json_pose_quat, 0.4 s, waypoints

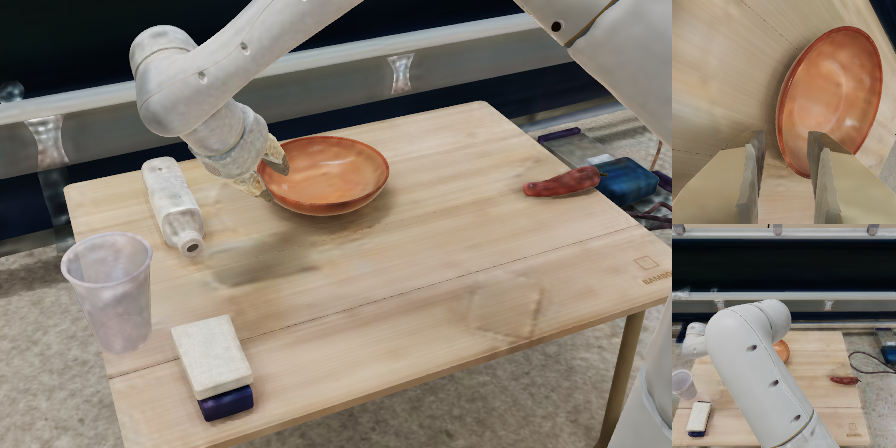R 648 161 84, 29 -49 -82, 41 -71 57, 45. Camera -232 442 665, 75 -33 -58, -40 -92 0
{"arm": {"position": [0.648, 0.161, 0.084], "rotation": [0.289, 0.921, 0.249, 0.079], "gripper": 0.045}}

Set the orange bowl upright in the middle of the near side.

{"arm": {"position": [0.660, 0.138, 0.047], "rotation": [0.290, 0.921, 0.249, 0.078], "gripper": 0.044}}
